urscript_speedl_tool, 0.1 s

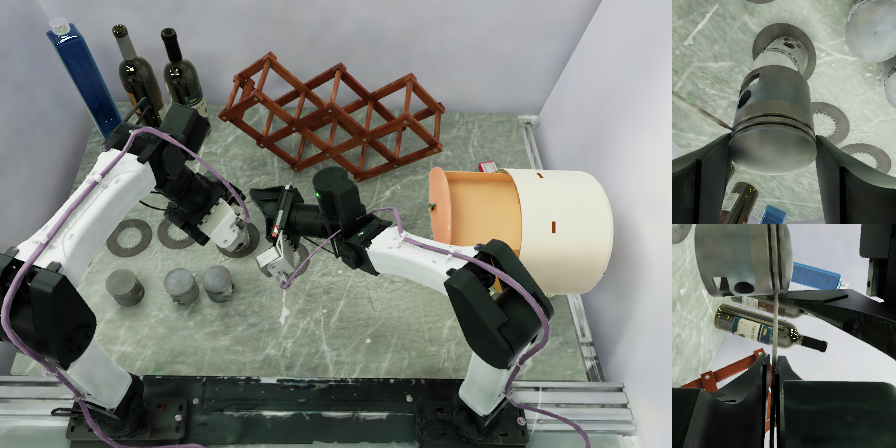R -115 734 497, -94 26 23, -28 -96 -6, 2. L -195 756 480, 35 93 9, -60 29 -74, 57. Camera 944, 4 85 52, 100 -4 0

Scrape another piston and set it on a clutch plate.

speedl(in_tool([0.006, -0.001, 0.000, 0.00, 0.00, 0.00]), a=5) # right
rq_move(255) # right
speedl(in_tool([0.006, -0.004, -0.001, 0.02, 0.03, 0.01]), a=5) # left
rq_move(207) # left
